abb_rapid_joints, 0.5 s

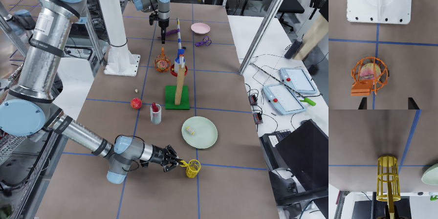R joints 64 -108 69 16 87 -130, 479 -855 160, 84 -1 -54, 1 100 0, 9. L joints -26 -140 -112 -60 -108 106, 333 31 237, 0 0 -100, -4 100 0, 70. Camera 406 -1129 996, -2 57 -82, 100 7 2
T_ROB_R: MoveAbsJ [64.2,-108.2,69.1,15.7,87.3,-130.5], vmax, fine, tool0;
T_ROB_R: g_MoveTo 9.0;
T_ROB_L: MoveAbsJ [-25.6,-140.4,-112.4,-60.4,-107.7,105.8], vmax, fine, tool0;
T_ROB_L: g_MoveTo 69.8;

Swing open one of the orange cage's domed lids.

T_ROB_R: MoveAbsJ [63.9,-108.1,69.0,15.6,87.0,-130.4], vmax, fine, tool0;
T_ROB_R: g_MoveTo 39.9;
T_ROB_L: MoveAbsJ [-23.7,-145.9,-105.0,-62.7,-106.4,103.3], vmax, fine, tool0;
T_ROB_L: g_MoveTo 69.7;
